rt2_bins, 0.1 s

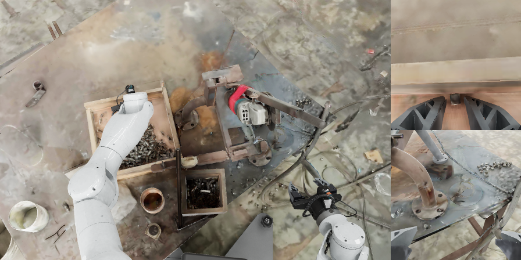R 350 -297 166, 77 25 -59, 28 -96 -4, 79. L 626 345 25, 42 30 -85, 33 -93 -17, 17. Camera 64 46 1267, 37 2 -93, 11 -99 2

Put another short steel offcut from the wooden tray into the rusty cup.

0 128 128 128 128 128 128 0 128 128 128 128 128 128 251
